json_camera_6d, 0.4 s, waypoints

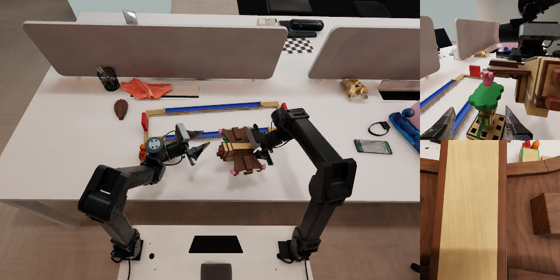R 136 49 861, -80 45 39, -24 -85 47, 31. L -25 -5 846, 91 -36 20, 41 76 -50, 52. Camera 915, 2 -53 -85
{"right": {"position": [0.136, 0.049, 0.861], "rotation": [-0.544, -0.285, -0.789, -0.240, -0.849, 0.471], "gripper": 0.031}, "left": {"position": [-0.025, -0.005, 0.846], "rotation": [-0.034, -0.541, -0.841, 0.411, 0.759, -0.505], "gripper": 0.052}}

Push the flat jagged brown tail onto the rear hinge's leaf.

{"right": {"position": [0.136, 0.049, 0.861], "rotation": [-0.543, -0.285, -0.790, -0.239, -0.849, 0.471], "gripper": 0.000}, "left": {"position": [-0.108, -0.112, 0.911], "rotation": [0.006, -0.671, -0.741, 0.732, 0.508, -0.454], "gripper": 0.053}}
